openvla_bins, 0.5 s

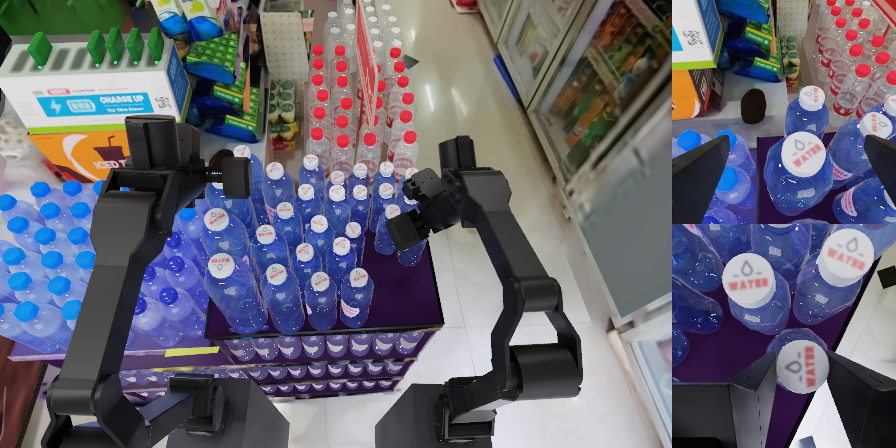R 169 1 805, -21 21 96, 87 -40 27, 26. L -222 -98 674, 3 -37 93, 100 3 -2, 86. Camera 830, 1 -53 -85

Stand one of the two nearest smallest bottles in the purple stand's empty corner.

129 129 104 128 128 128 46 128 128 128 128 128 128 255
